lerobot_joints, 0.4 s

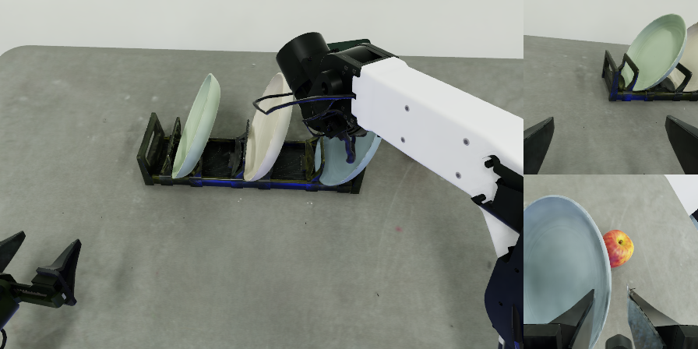R joints 32 112 100 -53 48 30, 459 -180 183, 61 -50 -61, -32 -86 39, 23. L joints -3 1 1 -10 8 -8, 237 267 127, 96 -17 -20, -14 -98 16, 88. Camera -25 -45 612, 64 6 -77, 9 -100 0
{"right_j1.pos": 31.8, "right_j2.pos": 111.9, "right_j3.pos": 100.3, "right_j4.pos": -52.7, "right_j5.pos": 48.2, "right_j6.pos": 29.9, "right_grip.pos": 26, "left_j1.pos": -3.1, "left_j2.pos": 0.6, "left_j3.pos": 1.2, "left_j4.pos": -10.5, "left_j5.pos": 7.6, "left_j6.pos": -7.8, "left_grip.pos": 100}

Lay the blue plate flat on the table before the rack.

{"right_j1.pos": 30.2, "right_j2.pos": 112.9, "right_j3.pos": 99.4, "right_j4.pos": -49.6, "right_j5.pos": 47.2, "right_j6.pos": 28.0, "right_grip.pos": 25, "left_j1.pos": -3.1, "left_j2.pos": 0.6, "left_j3.pos": 1.2, "left_j4.pos": -10.5, "left_j5.pos": 7.6, "left_j6.pos": -7.8, "left_grip.pos": 100}
